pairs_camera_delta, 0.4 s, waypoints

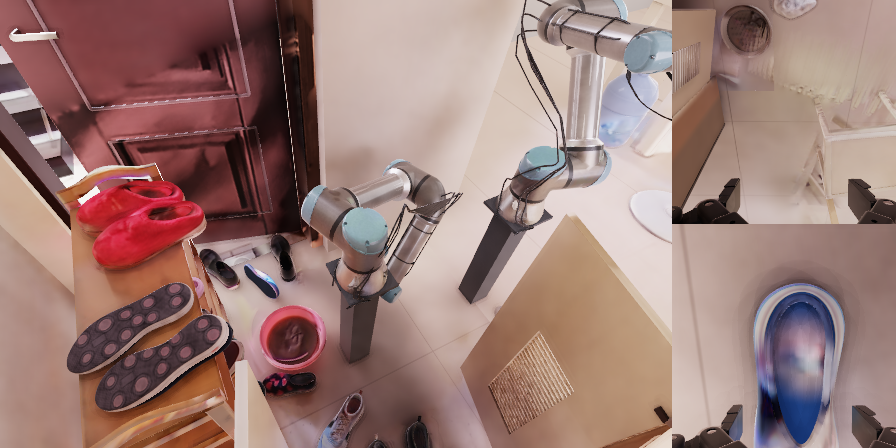R 124 217 1758, -16 38 91, -89 35 -30, 87. L 838 -75 762, 20 90 39, 90 -33 29, 88. Camera 1522, 0 -65 -76

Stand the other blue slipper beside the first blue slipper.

R: position x=-51 y=-119 z=-141 rotation rx=-9.5 ry=-3.2 rz=-3.5 grip=+1
